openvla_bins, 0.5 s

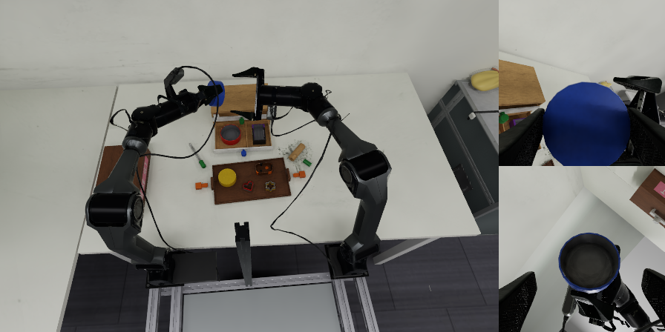R -39 -216 829, -96 -11 26, -6 98 20, 98. L -113 -219 830, 74 -47 49, 53 -5 -85, 76. Camera 954, -1 -49 -87

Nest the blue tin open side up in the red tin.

107 126 135 131 128 126 240 128 128 128 128 128 128 166
